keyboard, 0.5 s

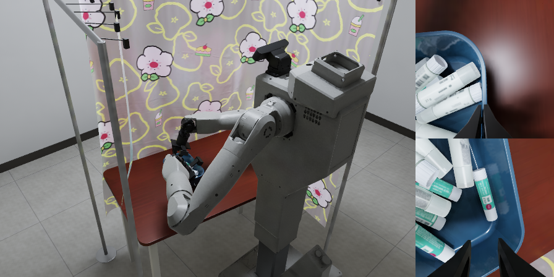R -172 1212 1587, -32 94 -14, -92 -34 -19, 27. L -78 1245 1451, 40 82 40, 49 17 -85, 3. Camera 1307, 0 56 83, 100 0 0

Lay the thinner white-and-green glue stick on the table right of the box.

R> a18 f6 s17 i5 q14 l8 L> x3
